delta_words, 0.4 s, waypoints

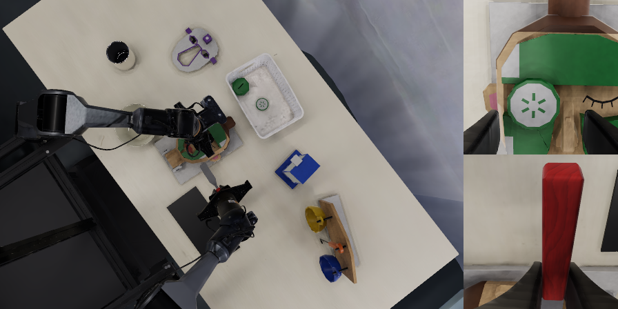R -31 1095 -57, -21 93 30, -84 -2 -55, 14. L -87 1073 117, 10 99 9, 55 2 -83, 53. Camera 1175, 0 100 4, 100 0 0

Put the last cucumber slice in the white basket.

R right 0 close 14 L right 4 down 14 away 3 tipaway 0 close 1
